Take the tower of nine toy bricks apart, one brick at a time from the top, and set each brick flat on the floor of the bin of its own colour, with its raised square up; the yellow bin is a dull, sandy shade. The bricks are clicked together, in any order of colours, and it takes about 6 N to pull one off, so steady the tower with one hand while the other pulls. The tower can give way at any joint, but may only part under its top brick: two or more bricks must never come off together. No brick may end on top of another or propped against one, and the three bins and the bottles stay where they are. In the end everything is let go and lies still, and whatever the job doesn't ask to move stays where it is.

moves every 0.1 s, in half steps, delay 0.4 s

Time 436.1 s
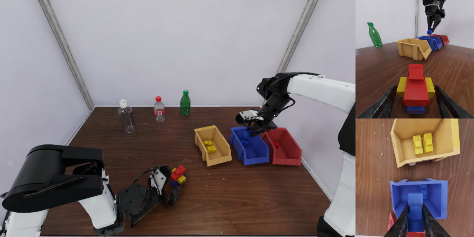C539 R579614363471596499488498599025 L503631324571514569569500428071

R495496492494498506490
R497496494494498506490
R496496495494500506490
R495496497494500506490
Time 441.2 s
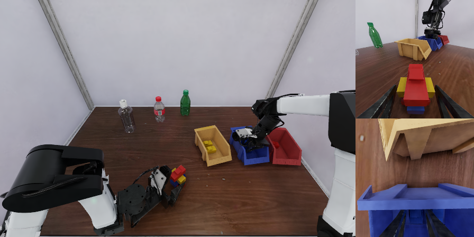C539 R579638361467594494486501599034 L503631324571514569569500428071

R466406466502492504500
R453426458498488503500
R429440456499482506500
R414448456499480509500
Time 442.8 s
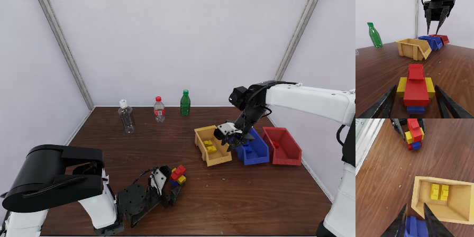C539 R546614343459590483457497590032 L503631324571514569569500428071

R406480458491484511500
R407480457491484511500
R407480457491484511500
R409480458489486510500
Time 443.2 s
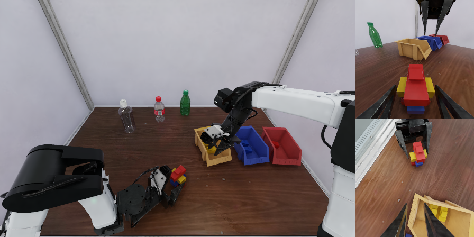C539 R533613338457587476448498586032 L503631324571514569569500428071

R435482469491492507500
R445486472492494505500
R452488474492494505500
R458486480495496504500
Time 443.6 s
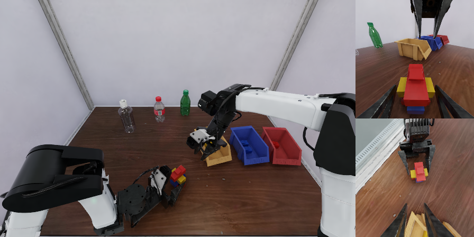C539 R519613332456584468440498580032 L503631324571514569569500428071

R458490477495496504500
R462490478495496504500
R469488486
R469490486
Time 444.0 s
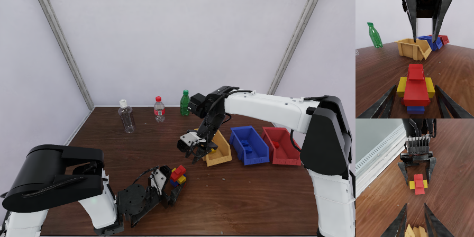C539 R512613328456582463436500576032 L503631324571514569569500428071

R470492487498498503500
R472490488
R469490489
R471492490499500506500
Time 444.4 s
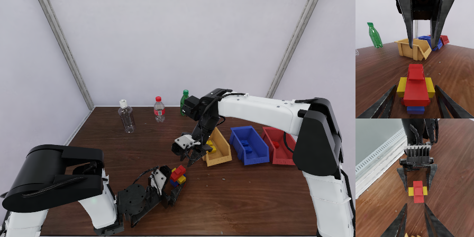C539 R508615326457581460433501575032 L503631324571514569569500428071

R468490491499500506500
R467492490499498506500
R468492491
R472490493
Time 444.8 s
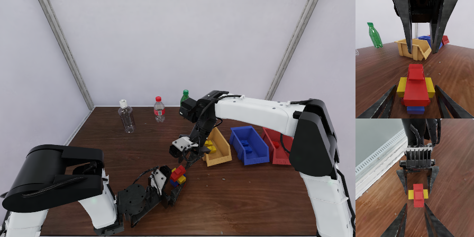C539 R506616325457581459432502574032 L503631324571514569569500428071

R477486496
R480482498501502505500
R480482498501502505500
R480482498501502505500
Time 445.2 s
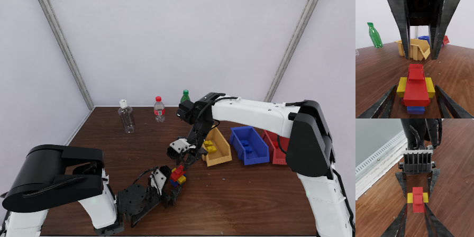C539 R504617324458580457431502573032 L503631324571514569569500428071

R480482498501502505500
R483484497
R489488498
R496494500
R499496502
